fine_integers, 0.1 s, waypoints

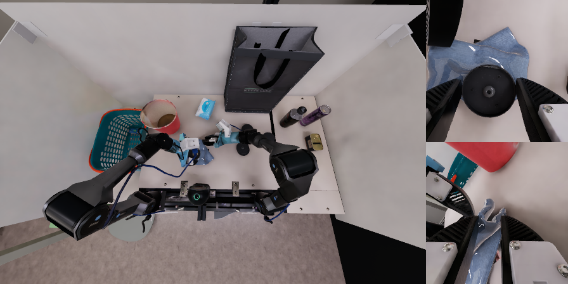R 308 18 52, 4 90 -42, 65 -35 -67, 29. L 233 78 52, -2 -42 -91, -99 -14 9, 72. Camera 110 -25 690, 28 0 -96, 1 -100 0
30825,1764,5244,-19270,-6838,-4938,2881,23273,7824,5160,21175,-17976,3681,7186

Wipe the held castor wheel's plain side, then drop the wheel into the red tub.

30610,1679,4757,-19456,-7058,-4751,2805,26172,8087,5863,21620,-17887,4379,5532
